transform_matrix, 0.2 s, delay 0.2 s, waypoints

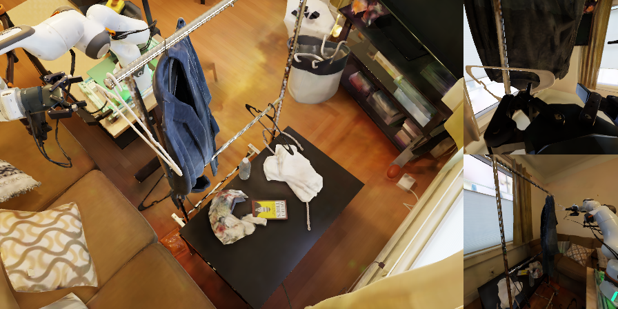R 460 -349 991, 45 89 -7, -89 45 2, 89. Camera 1218 -478 1825, -33 31 -89, 69 72 0
matrix: -0.054 -0.894 0.445 0.460 -0.053 0.448 0.893 -0.349 -0.997 0.024 -0.072 0.991; gripper: 0.089

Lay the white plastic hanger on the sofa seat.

matrix: -0.036 -0.900 0.435 0.459 -0.071 0.436 0.897 -0.350 -0.997 0.001 -0.080 0.993
